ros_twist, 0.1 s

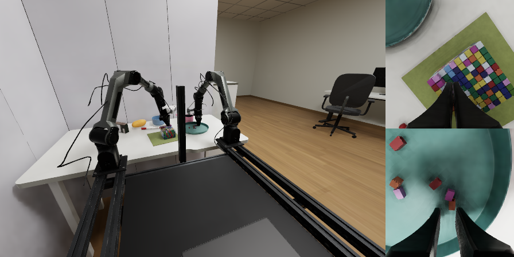R 383 -280 19, -4 -1 -100, 94 -34 -4, 18. L 300 -18 85, -9 -24 -97, -88 48 -4, 0. Camera -613 165 442, 85 -34 -39, -37 -93 0

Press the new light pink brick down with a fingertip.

right_twist: {linear: {x: 0.000, y: 0.000, z: 0.000}, angular: {x: 0.00, y: 0.00, z: 0.00}}
right_gripper: {position: 0.018}
left_twist: {linear: {x: 0.000, y: 0.000, z: 0.000}, angular: {x: 0.00, y: 0.00, z: 0.00}}
left_gripper: {position: 0.000}
